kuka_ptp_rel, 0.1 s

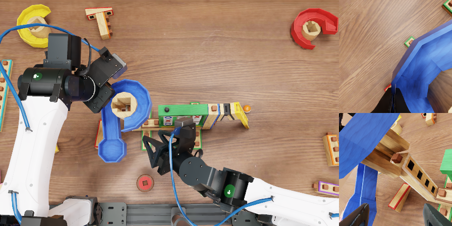R joints 70 69 28 19 22 48, 190 67 201, 66 68 -34, 41 -69 -60, 52. L joints -3 81 76 -65 16 39, 306 185 231, 32 -30 -90, -70 -71 -1, 3. Camera 26 42 910, 31 -2 -95, -1 -100 2

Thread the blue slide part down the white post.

R: GRIP(51.8)
L: PTP_REL {A1 -0.07, A2 -0.17, A3 -0.57, A4 0.42, A5 -0.06, A6 -0.15}
L: GRIP(0.0)
